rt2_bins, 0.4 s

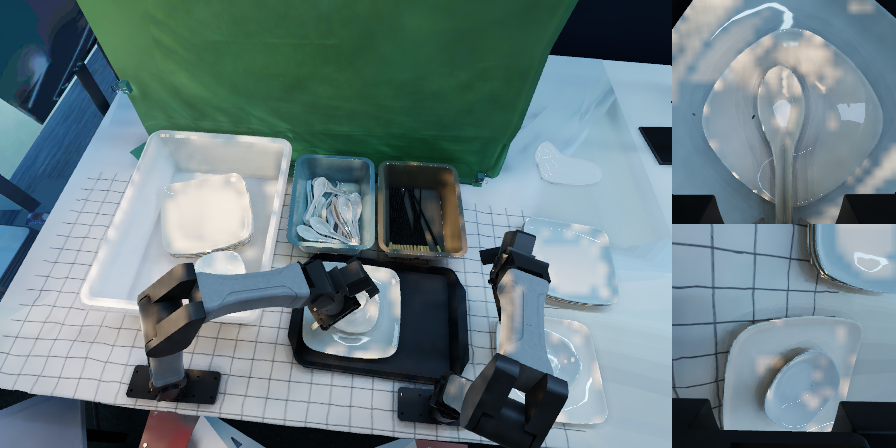R 160 -457 135, 2 -50 -87, 6 -87 50, 28. L 163 -20 60, 16 -19 -97, -80 -60 -1, 26. Camera -112 -47 966, 51 2 -86, 7 -100 3

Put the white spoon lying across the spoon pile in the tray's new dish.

0 128 128 128 128 128 128 160 125 133 152 128 128 128 166
